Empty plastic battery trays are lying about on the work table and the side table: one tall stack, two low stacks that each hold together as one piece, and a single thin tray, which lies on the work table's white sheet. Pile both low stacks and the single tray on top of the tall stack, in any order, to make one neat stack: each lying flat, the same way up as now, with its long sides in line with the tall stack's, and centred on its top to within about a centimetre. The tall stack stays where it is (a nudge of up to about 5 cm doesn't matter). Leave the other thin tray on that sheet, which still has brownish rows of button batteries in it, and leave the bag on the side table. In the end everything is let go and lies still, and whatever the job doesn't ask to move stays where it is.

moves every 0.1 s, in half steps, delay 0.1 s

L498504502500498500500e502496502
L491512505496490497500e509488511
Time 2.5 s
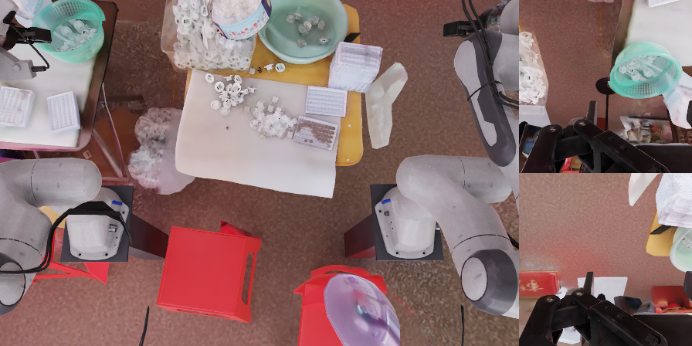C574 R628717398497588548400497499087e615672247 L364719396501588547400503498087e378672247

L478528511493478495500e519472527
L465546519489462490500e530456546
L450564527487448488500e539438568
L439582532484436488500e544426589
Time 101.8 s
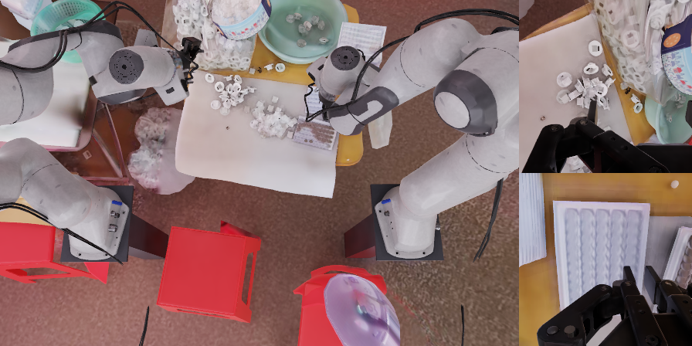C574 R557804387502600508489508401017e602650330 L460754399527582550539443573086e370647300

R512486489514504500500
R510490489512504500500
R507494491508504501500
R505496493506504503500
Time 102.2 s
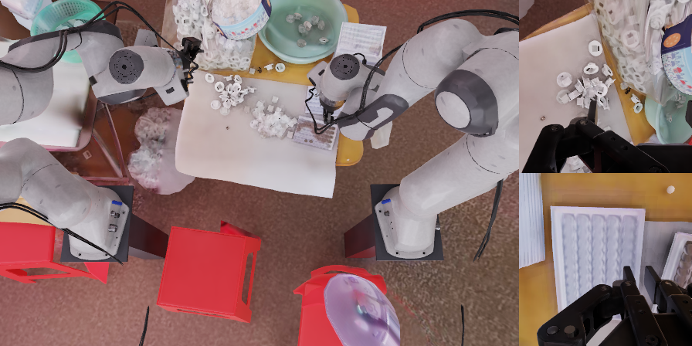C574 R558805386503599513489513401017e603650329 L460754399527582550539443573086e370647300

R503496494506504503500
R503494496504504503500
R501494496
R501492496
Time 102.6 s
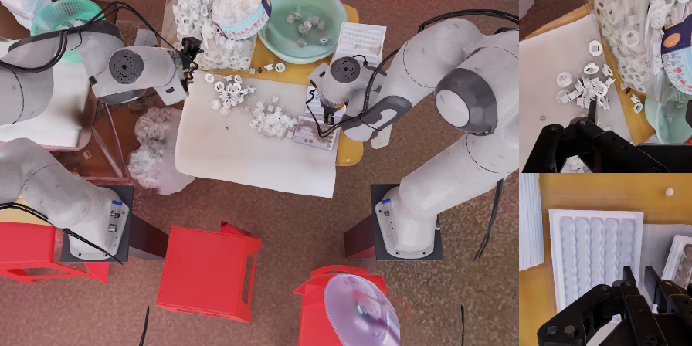C574 R558805386503599513489514402017e603650330 L460754399527582550539443573086e370647300

R500492498
R500490498
R500490498
R498490498
R498490498
R498490498
R498490498
R498490498
R501492496
R503492496
R503492496
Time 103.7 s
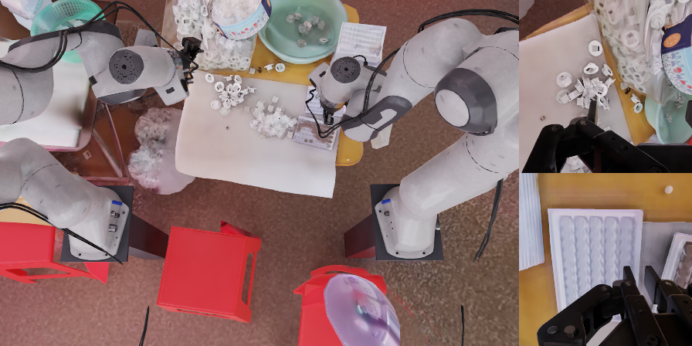C574 R558805386503599514487514402017e603650330 L460754399527582550539443573086e370647300

R505492497
R502492498
R504496499
R502500498
R502504498
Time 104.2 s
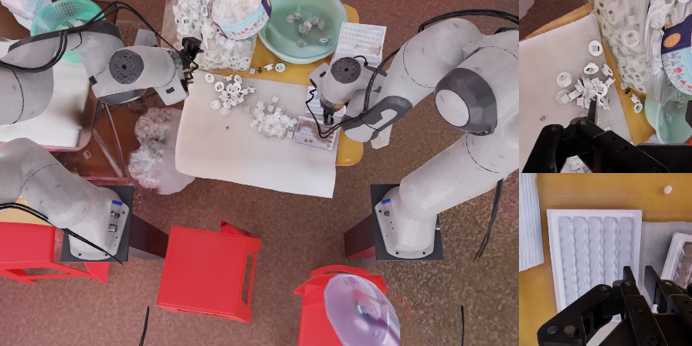C574 R558805385502599514487514402017e603650330 L460754399527582550539443573086e370647300

R503508496
R501510496
R501512496
R500512498
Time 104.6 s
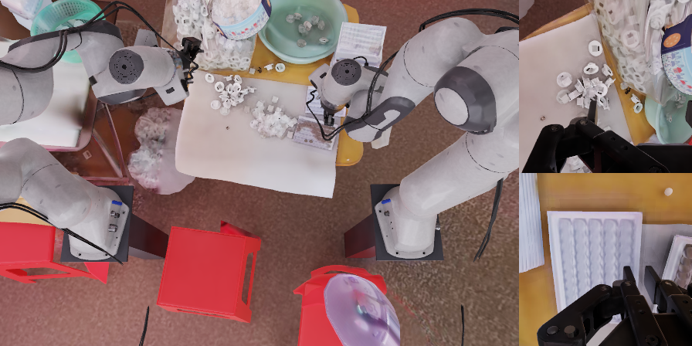C574 R558806385503599515487515402017e603650330 L460754399527582550539443573086e370647300

R498512500
R498510500
R496510501
R495510503
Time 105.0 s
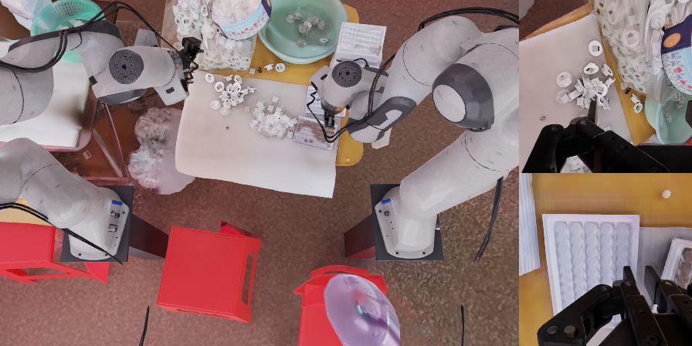C574 R559807385502599514487515402017e602651332 L460754399527582550539443573086e370647300

R495510505
R495510505
R495512505
R495512505
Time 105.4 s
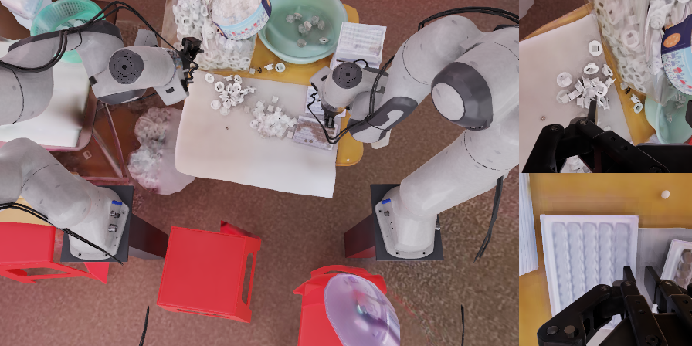C574 R559808384502599515487515402017e602651332 L460754399527582550539443573086e370647300

R495510505
R495510505
R495510505
R495510505
R495510505
R495510505
R495510505
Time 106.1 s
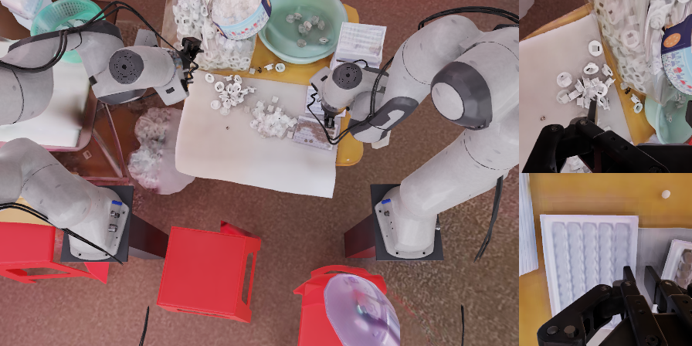C574 R559808385502599515487515402017e602651333 L460754399527582550539443573086e370647300

R495510503
R498510502
R498510502
R498508502
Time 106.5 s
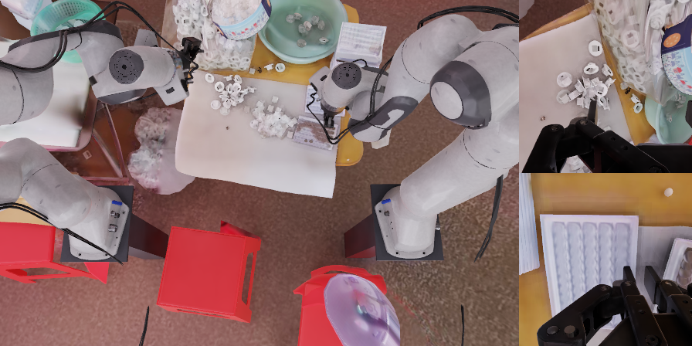C574 R559808385502599515487516402017e602651333 L460754399527582550539443573086e370647300

R498508502
R498508502
R498508502
R498508502
R498508500
R498508500
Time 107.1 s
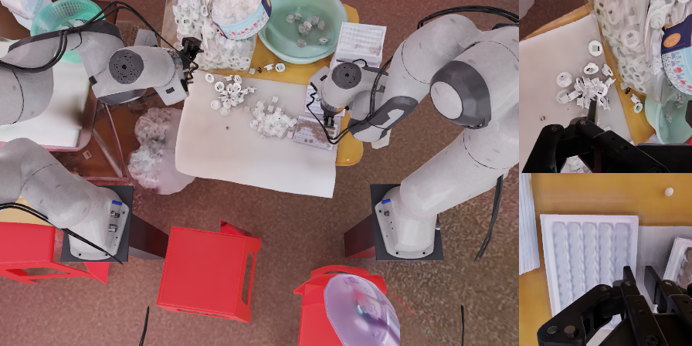C574 R559808385502599515487516402017e602651333 L460754399527582550539443573086e370647300

R498508500
R500508502
R499508504
R499510504
R499510506
R499512504
R499514504
R500514502
R500512502
R502512502
